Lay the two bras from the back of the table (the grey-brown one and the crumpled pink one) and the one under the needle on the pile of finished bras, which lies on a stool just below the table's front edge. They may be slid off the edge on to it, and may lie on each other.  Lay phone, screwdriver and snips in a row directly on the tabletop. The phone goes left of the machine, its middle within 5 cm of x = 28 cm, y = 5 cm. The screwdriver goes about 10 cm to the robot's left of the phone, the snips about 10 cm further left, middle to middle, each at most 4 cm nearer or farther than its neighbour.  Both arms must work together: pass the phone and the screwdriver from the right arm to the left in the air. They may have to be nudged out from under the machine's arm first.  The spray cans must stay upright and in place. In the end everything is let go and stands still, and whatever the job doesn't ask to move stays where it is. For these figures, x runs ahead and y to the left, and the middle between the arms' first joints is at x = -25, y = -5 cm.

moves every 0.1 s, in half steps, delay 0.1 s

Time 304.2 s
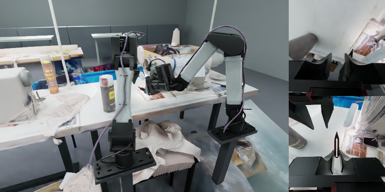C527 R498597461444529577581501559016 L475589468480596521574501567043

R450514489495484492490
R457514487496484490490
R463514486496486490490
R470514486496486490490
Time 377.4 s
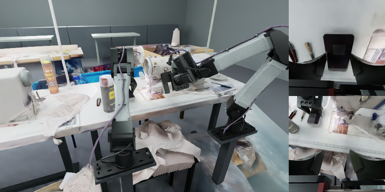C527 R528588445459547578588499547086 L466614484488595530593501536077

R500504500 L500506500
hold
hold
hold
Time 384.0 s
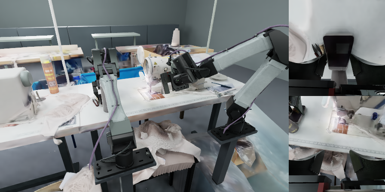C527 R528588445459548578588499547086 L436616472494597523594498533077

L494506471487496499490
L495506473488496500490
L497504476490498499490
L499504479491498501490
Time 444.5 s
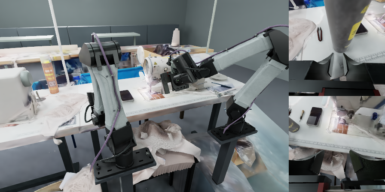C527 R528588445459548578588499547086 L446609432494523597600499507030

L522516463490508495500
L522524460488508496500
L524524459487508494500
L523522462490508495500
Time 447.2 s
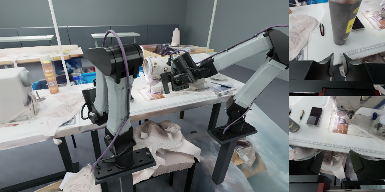C527 R528588445459548578588499547086 L446604422493529595600499508030

L461458468474476493500
L458448460465472489500
L460446452460470485500
L463442445453468482500
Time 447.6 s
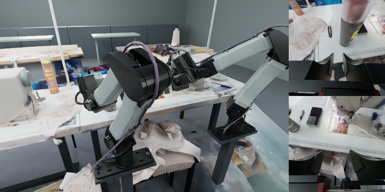C527 R528588445459548578588499547086 L440592419483534592598500518030

L469442439452468480500
L476450439452470480500
L480456442456472483500
L488474451465478486500
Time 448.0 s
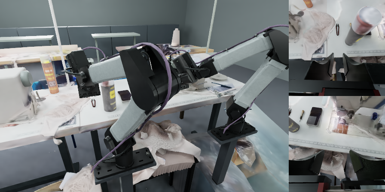C527 R528588445459548578588499547086 L435580414475548584596498529030

L491488459472482489500
L495502470479488492500
L493500481486490497500
L491494489491492501500
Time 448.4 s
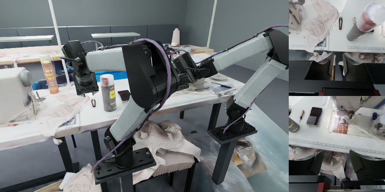C527 R528588445459548578588499547086 L434577409473561575593497537030

L488488496495494503500
L487484499498496504500
L488482500498496504500
L488484500
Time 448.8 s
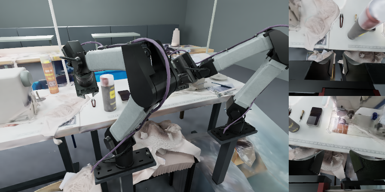C527 R528588445459548578588499547086 L434577408472563573592497538030

L493492500
hold
hold
hold
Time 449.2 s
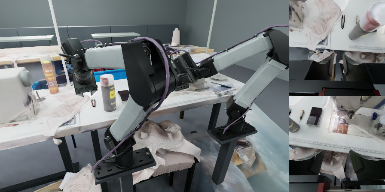C527 R528588445459548578588499547086 L433575408470563572592498540030

hold
hold
L500498500501500502540
L498498501501500502540
L498498501501500502540
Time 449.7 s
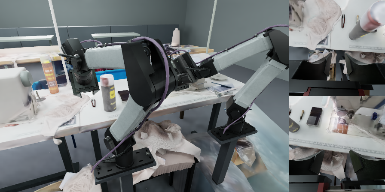C527 R528588445459548578588499547086 L433576408470563571592498540057

L498498501501500502518
L500498500501500502511
hold
hold
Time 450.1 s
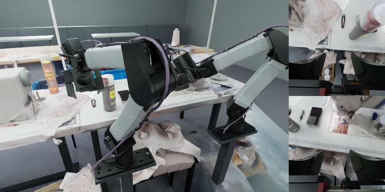C527 R528588445459548578588499547086 L433576407470563571592498540086

hold
hold
hold
hold
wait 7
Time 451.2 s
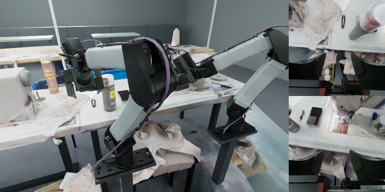C527 R528588445459548578588499547086 L433575407470563572592499540086

hold
hold
hold
hold
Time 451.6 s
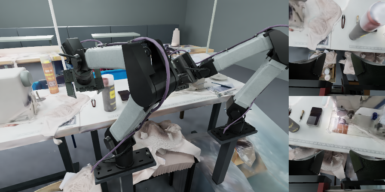C527 R528588445459548578588499547086 L433575407470563572592499540086

done
